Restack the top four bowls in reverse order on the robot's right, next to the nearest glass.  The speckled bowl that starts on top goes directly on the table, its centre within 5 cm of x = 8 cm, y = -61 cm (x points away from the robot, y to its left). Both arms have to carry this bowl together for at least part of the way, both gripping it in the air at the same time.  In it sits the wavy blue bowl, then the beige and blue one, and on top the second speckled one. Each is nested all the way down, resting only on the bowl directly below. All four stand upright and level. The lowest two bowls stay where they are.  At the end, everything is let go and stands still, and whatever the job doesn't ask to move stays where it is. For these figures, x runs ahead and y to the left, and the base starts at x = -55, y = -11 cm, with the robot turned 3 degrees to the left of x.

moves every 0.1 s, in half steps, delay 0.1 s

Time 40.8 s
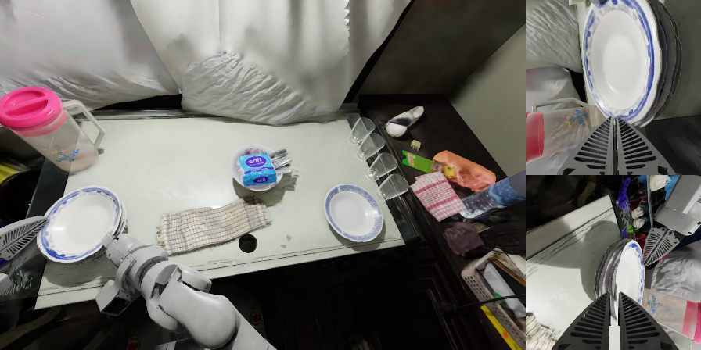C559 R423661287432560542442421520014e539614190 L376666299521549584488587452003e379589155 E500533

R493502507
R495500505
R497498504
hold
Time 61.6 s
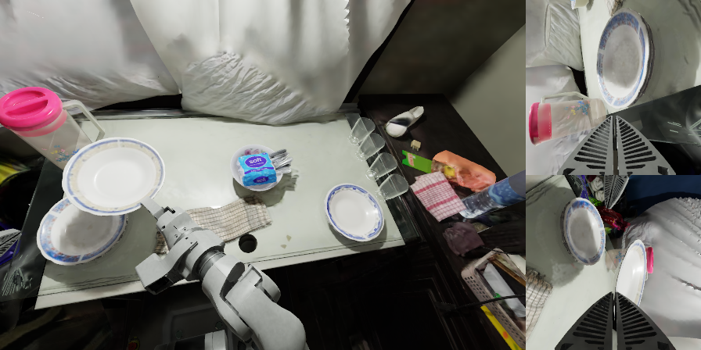C559 R453632305433539563471408527003e548623178 L369661288521550584487587452003e374587143 E500533

R695492566501534506498e506518467
R720512552500538502498e509518461
R742530534496538499498e514518460
R756544512494540497498e516518458
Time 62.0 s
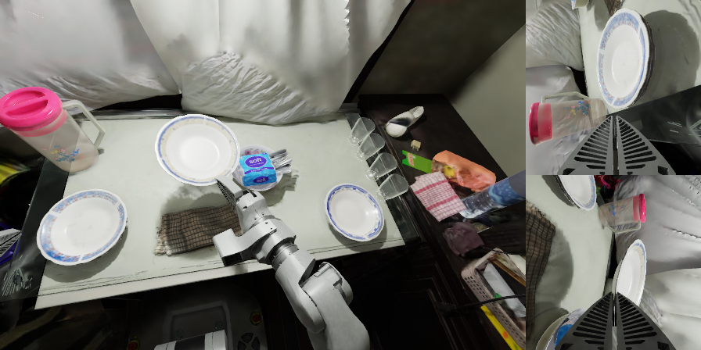C559 R497628319451536579483407532003e550625173 L369661288521550584487587452003e374587143 E500533

R760556491493540495498e517518454
R759566466491540492498e519516455
R753570446490538490498e519516455
R733570430488534488498e519514455
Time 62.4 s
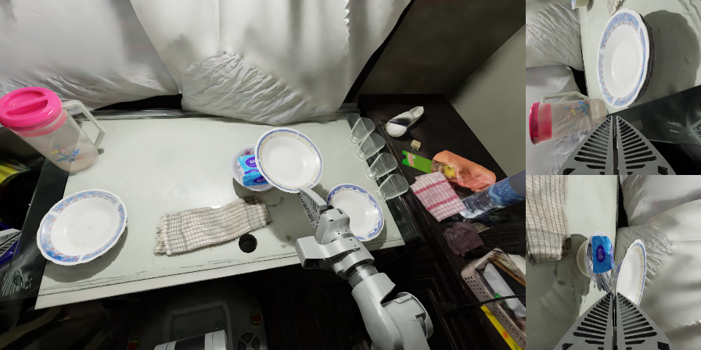C559 R553638317477540589490409539003e554629165 L369661288521550584487587452003e374587143 E500533

R709566420488532488498e518510459
R677556418488528490498e513510462
R643548423487522491498e512506468
R603534440491516492498e510504478
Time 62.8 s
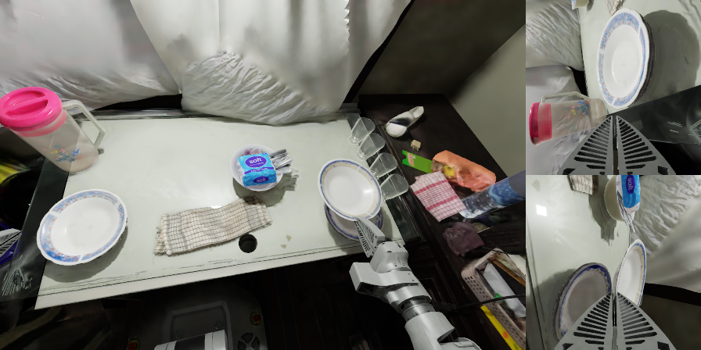C559 R595649302500548588494412548003e557631157 L369661288521550584487587452003e374587143 E500533

R560522463495510495498e503504484
R519512483e500502492
R503504494
hold
